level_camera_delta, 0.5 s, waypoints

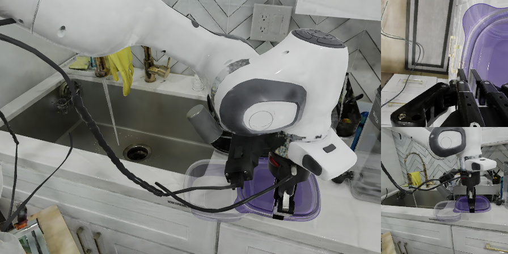R 172 473 362, 3 100 -1, 24 0 97, 12. Camera 569, 0 60 80, 100 0 0

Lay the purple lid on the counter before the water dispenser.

R579531482500506504488
